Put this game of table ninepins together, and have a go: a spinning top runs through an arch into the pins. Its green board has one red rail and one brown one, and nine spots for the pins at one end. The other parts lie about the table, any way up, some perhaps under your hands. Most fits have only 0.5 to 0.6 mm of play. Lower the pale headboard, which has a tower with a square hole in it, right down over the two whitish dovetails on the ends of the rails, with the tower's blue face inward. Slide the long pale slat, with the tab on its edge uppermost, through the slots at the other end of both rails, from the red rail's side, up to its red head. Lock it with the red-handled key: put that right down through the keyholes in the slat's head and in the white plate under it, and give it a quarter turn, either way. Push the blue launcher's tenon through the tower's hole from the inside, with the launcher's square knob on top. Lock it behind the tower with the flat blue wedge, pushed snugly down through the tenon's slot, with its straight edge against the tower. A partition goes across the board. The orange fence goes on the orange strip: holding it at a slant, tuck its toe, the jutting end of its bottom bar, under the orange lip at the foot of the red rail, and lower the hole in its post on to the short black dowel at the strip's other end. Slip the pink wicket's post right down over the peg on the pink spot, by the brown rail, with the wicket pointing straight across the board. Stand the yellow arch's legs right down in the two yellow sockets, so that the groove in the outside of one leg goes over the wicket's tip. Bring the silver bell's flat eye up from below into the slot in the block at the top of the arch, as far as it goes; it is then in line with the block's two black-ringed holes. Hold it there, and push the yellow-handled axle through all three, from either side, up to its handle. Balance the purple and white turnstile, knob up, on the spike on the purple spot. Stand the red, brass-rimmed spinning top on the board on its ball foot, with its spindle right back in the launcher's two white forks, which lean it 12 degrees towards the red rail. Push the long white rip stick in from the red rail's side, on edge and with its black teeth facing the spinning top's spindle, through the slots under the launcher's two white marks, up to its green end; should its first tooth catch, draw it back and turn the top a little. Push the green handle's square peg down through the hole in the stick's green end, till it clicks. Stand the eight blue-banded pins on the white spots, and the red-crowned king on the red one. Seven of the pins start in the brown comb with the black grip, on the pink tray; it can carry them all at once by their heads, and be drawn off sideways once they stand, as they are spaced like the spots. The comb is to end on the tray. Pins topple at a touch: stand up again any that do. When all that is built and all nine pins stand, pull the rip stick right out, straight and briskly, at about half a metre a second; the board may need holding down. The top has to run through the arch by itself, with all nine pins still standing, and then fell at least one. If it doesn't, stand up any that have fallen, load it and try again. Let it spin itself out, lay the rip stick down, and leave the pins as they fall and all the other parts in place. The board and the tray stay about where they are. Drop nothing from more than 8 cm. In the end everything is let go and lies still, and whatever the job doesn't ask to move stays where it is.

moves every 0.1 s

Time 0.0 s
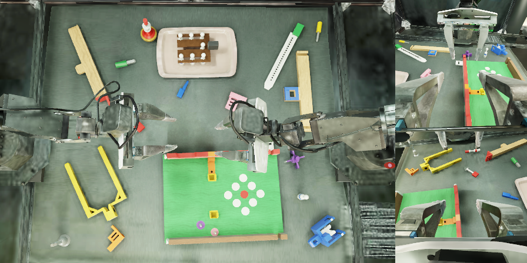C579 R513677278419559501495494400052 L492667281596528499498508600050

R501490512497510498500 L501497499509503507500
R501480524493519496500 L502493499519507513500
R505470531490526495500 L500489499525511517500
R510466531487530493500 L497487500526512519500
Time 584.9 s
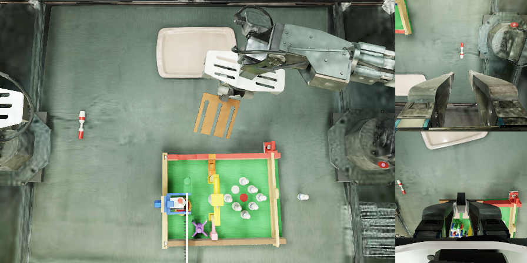C579 R517661302477597500404477517014 L426634279500600500600500500020

R500511525492521503490
R499510525492521503490
R499509525492521503490
R499510525492521503490
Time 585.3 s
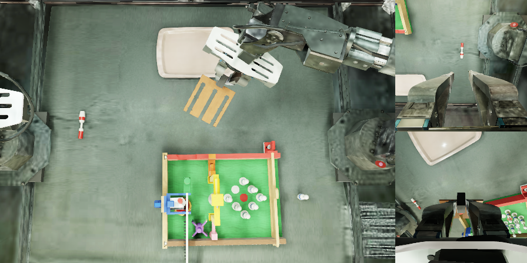C579 R516664310473596498413477544014 L426634279500600500600500500020

R500511525493522503490
R500513525492521504490
R500513526492521504490
R501514527492521504490
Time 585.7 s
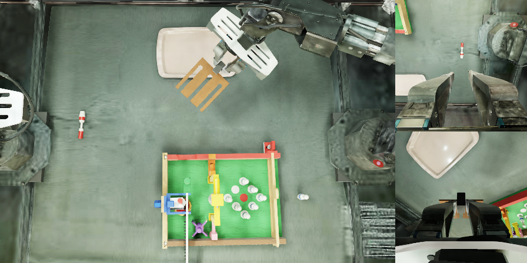C579 R514666318468595496429478567014 L426634279500600500600500500020

R501515527491521504490
R501517527491521504490
R501518527491521504490
R502519528491521504490
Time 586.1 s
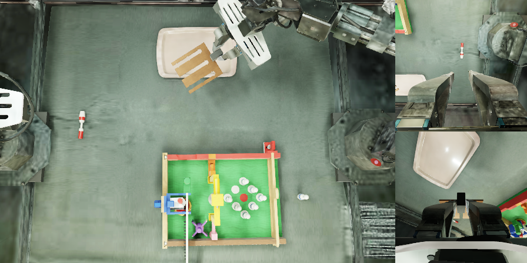C579 R514671328462593496449483584014 L426634279500600500600500500020

R502522528491521504490
R502524527491520505490
R503524524492517504490
R503520519494514504490
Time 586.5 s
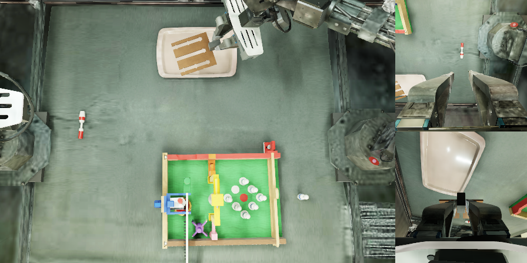C579 R513677336457590495468490594014 L426634279500600500600500500020

R502518515495511503490
R501516512496509503490
R501514510497507502490
R501512509498506502490
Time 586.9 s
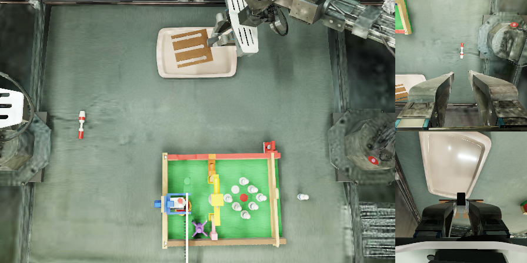C579 R513683341454588496479493597014 L426634279500600500600500500020

R501510508498506502490
R502509506498505501490
R502509506498505501490
R502509507498505501490
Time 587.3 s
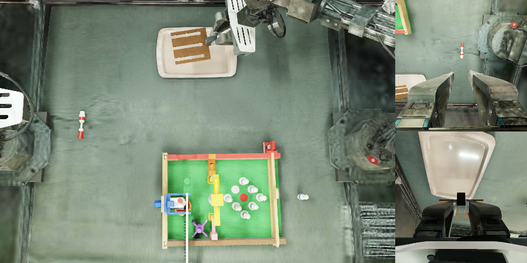C579 R512685343452588497483494598014 L426634279500600500600500500020

R503508506498504501490
R504506504498503501490
R503504502
R504503502
